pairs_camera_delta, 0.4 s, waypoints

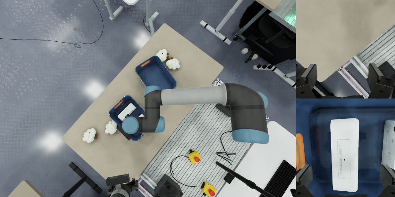R -79 160 922, 0 14 99, -71 -69 10, 85. L -111 420 718, 0 16 99, 99 -17 2, 66. Camera 1071, 0 -14 -99

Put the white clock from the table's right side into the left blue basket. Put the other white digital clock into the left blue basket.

R: position x=+0 y=-3 z=-22 rotation rx=+0.0 ry=+0.1 rz=-0.1 grip=-1 | L: position x=+0 y=+0 z=+0 rotation rx=+0.2 ry=+0.3 rz=+0.8 grip=+1
